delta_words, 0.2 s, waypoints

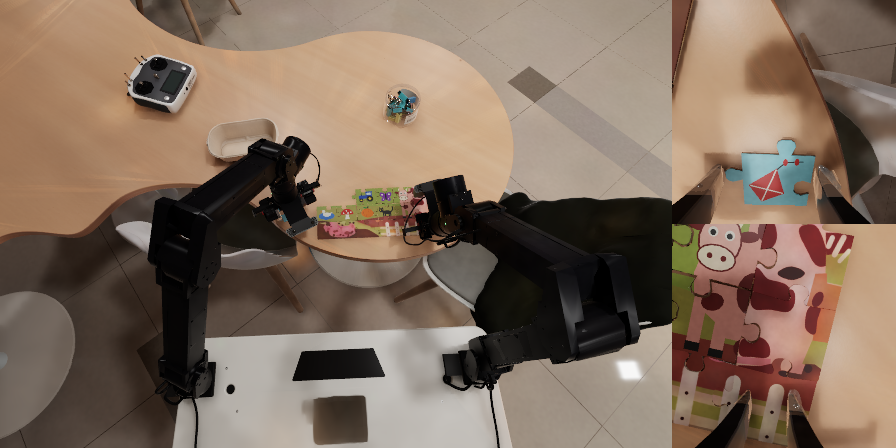R 224 790 330, -8 93 35, 98 0 22, 23. L -126 792 371, 0 100 0, -89 0 -45, 58. Camera 805, -1 92 39, 100 1 0

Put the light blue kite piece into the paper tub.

R right 0 tipaway 0 close 1 L left 1 tipaway 0 close 10
